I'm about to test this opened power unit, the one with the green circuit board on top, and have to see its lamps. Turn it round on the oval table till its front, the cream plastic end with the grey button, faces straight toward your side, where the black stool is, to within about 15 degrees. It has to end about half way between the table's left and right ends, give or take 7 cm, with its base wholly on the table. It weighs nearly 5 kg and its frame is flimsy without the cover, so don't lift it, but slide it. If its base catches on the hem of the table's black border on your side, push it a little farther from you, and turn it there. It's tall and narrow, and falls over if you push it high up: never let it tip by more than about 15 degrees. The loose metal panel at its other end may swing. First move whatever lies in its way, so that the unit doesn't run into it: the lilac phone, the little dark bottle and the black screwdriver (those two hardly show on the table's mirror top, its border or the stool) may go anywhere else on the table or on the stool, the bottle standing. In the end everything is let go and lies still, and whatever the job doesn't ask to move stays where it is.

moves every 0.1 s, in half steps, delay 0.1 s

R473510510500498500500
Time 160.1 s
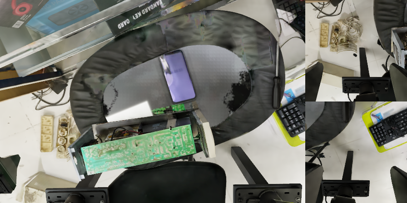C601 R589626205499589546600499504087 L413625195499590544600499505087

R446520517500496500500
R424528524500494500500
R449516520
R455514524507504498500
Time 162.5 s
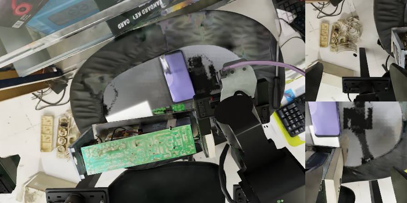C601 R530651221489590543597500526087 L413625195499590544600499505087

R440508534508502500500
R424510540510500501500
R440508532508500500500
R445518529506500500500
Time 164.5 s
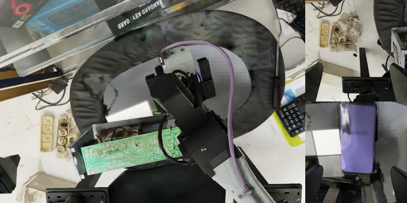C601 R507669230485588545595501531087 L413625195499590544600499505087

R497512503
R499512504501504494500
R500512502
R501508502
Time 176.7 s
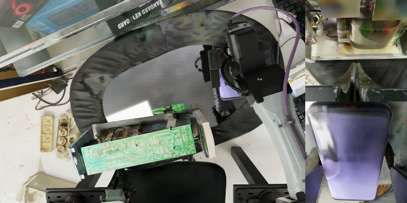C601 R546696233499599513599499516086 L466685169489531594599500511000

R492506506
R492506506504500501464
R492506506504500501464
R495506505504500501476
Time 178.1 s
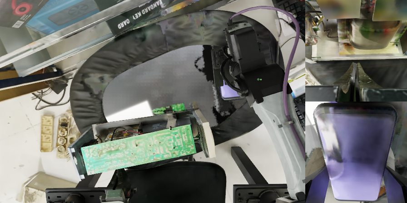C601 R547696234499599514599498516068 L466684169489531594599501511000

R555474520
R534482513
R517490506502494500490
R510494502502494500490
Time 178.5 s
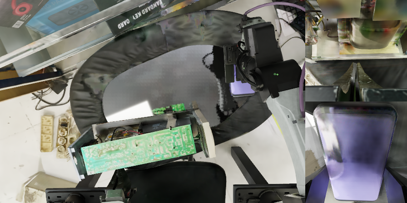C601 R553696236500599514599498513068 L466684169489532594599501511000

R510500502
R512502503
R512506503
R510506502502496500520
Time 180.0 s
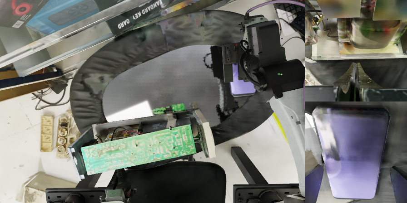C601 R554694237499599515599499514086 L466684169489532594599501511000

R560368466514504502500
R583358457522506502500
R596364448524506502500
R610370433524508502500
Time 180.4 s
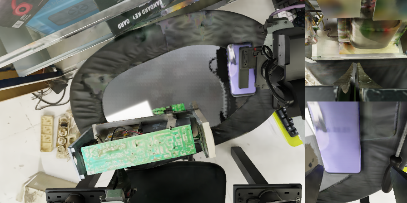C601 R562680235499597523600499509086 L466684169489532594599501511000

R582392453520504501500
R545418470516500502500
R513450481508494502500
R503468480502492500500
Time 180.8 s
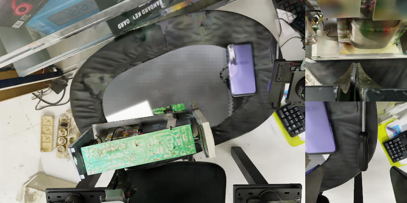C601 R575669230501595531600498503086 L466684169489532594599501511000

R503466482504494501500
R503464482504494501500
R503464482
R500468485
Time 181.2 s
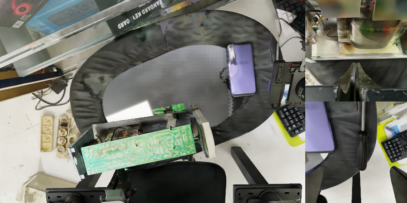C601 R575669229501595531600497505086 L466684169489532594599501511000

R498478491
R497492497
hold
R499500506
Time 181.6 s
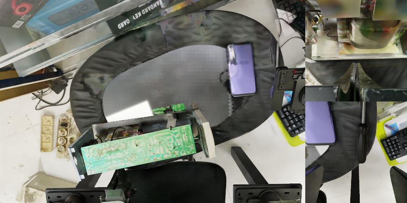C601 R575665227500595532600498506086 L466684169489532594599501511000

R500500506
R500500506
R499500506
R499500506
R500500506
R500500506
R500500506
R499502504
hold
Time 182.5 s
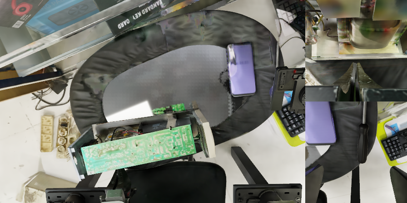C601 R575665227500595532600498506086 L466684169489532594599501511000

hold
L501500513500498500500
L503502528498496500500
L502500533
L505500530
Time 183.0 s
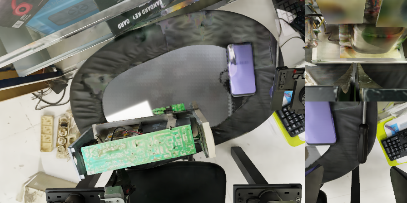C601 R575665227500595532600498506086 L465685171487532594599499514000

L506494526503502505500
L504490526509500506500
L500478525515498506500
L494466525523496506500
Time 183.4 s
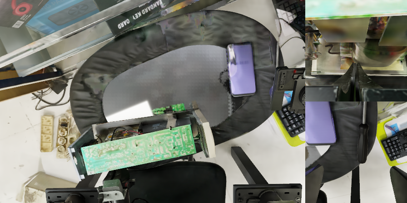C601 R575665227500595532600498506086 L464684175485532594599500516000

L492460523526494504500
L493458521526492503500
L494462523524492502500
L493464529525492500500
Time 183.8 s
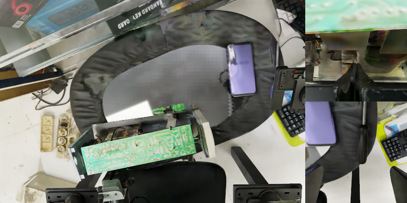C601 R575665228500594533600498506086 L464683177484529594599501516000

L494464533525492498500
L493466535524490496500
L494468538522488493500
L496470538520488493500
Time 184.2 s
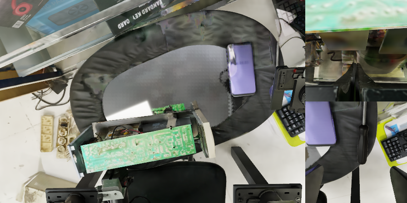C601 R575665228500595533600498506086 L464683178485527595599501515000

L499472537519488490500
L500500500500500500500
L500500500
L497498489
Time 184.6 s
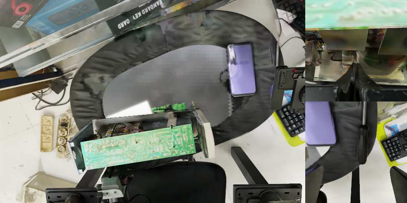C601 R575665228500595533600498506086 L463682180485525596599501515000

L497498489
L500496492
L507492496
L511490499
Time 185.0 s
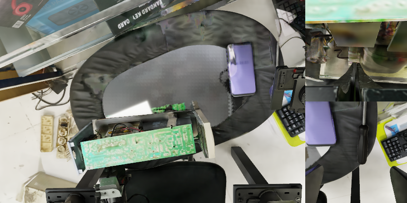C601 R575665228500595533600498506086 L461683179484526595599503516000

L513490499
L515490500
L513490499
L510492501
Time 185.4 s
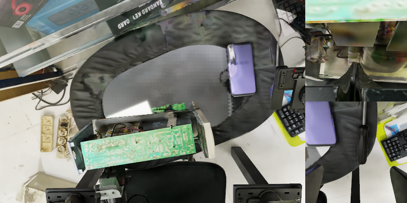C601 R575665228500595533600498506086 L462683179484526595599502516000

L504496499
hold
hold
hold
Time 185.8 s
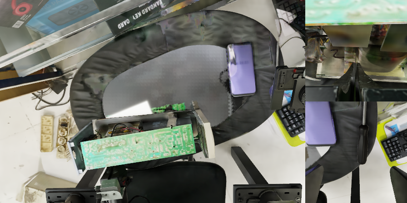C601 R575665228500595533600498506086 L463682178485526595599501515000

hold
L514508493496502499500
L528514487493506496500
L519510497497502497500
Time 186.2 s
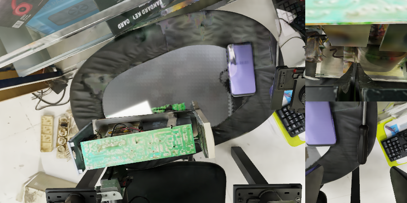C601 R575665228500595533600498506086 L464682178486526596599500515000

L499506510500496500500
L485494519506490500500
L484482523513488499500
L484476523517488498500
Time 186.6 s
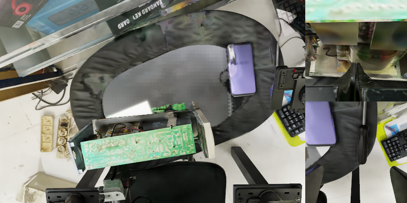C601 R575665228500595533600498506086 L465681178485526595599499515000

L484472521519486499500
L489478518515490498500
L492484516511492497500
L493484519512492495500
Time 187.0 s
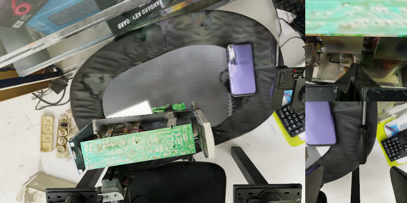C601 R575665228500595533600498506086 L464680180483523596598499518000

L493486521512492493500
L494486523513492491500
L494486525514490487500
L495486528512490486500
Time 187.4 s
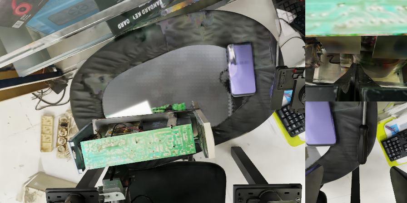C601 R575665228500595532600498506086 L464680180484522596599501516000

L495488528512490485500
L496490526510490484500
L497490526511490482500
L497490526509492482500
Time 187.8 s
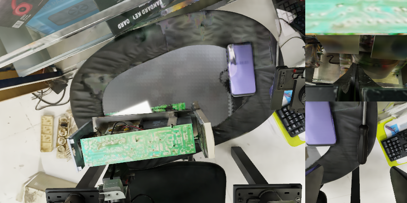C601 R575665228500595532600498506086 L465679182484521597599501516000

L499492527509492482500
L500492525507492481500
L502494525507494481500
L502496525507494481500
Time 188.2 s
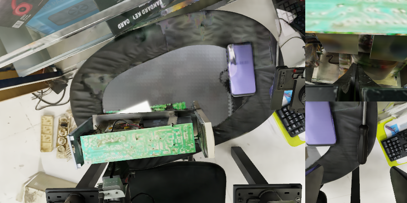C601 R575665228500595532600498506086 L465679183484520597599500516000

L504496526507496481500
L504496526505496481500
L506496524505498481500
L506498524505498481500
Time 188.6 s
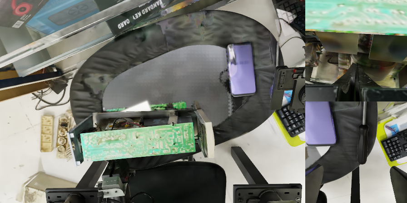C601 R575665228500595532600498506086 L465679184485518597599499516000

L506498524504498483500
L508498525504498483500
L500500500500500500500
L500500500500500500500
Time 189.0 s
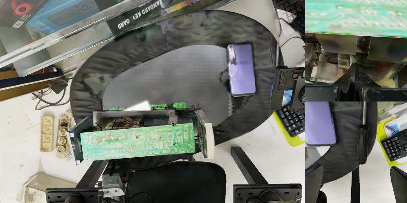C601 R575665228500595532600498506086 L465679185485518597599499515000

hold
hold
L499498504
L501496504
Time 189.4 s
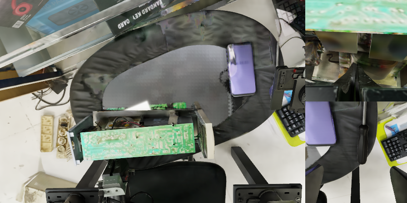C601 R575665228500595532600498506086 L465679185485519597599501515000

L501496502
L498526500493504496500
L493558494484510496500
L491566494482510497500
L492558492485510500500
L500536494490508498500
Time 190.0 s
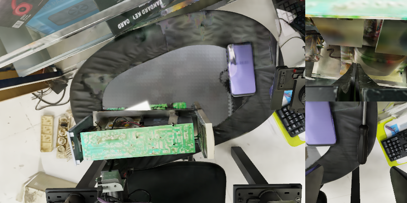C601 R575665228500595532600498506086 L463684184487523596599501514000

L500510508501500490500
L493496521505492487500
L503490546510496484500
L500500500500500500500
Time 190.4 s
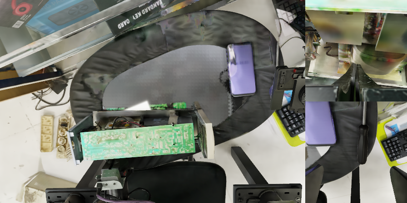C601 R575665228500595532600498506086 L464685185488524596599498513000

L500500500500500500500
L494500490
L496498493
L496500493
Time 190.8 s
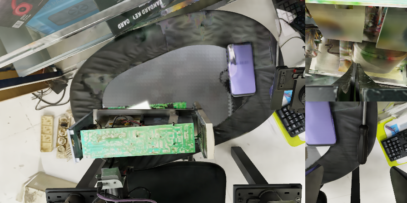C601 R575665228500595532600498506086 L464685185487524596599499514000

L497502495
L499502496
hold
hold
